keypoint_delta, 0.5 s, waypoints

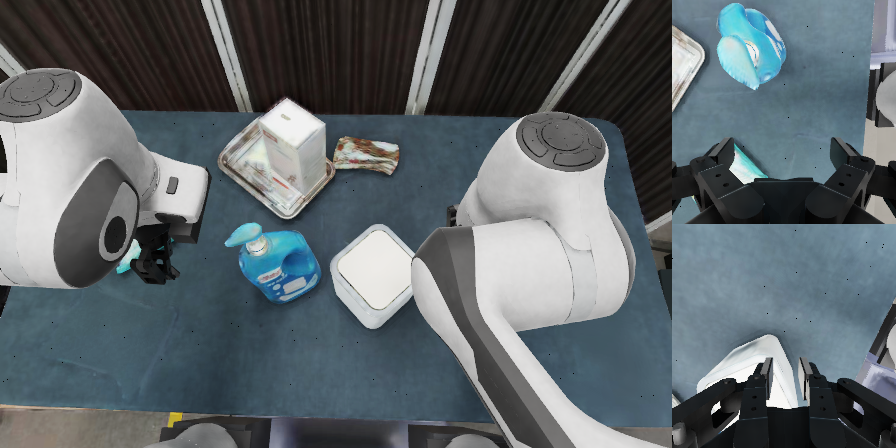R 184 618 194, 2 100 -1, 30 -1 -95, 24. L -242 590 215, -1 100 -3, -7 -3 -100, 85. Camera 892, -1 92 39, 100 1 0

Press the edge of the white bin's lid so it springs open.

R444541493497499474494500525
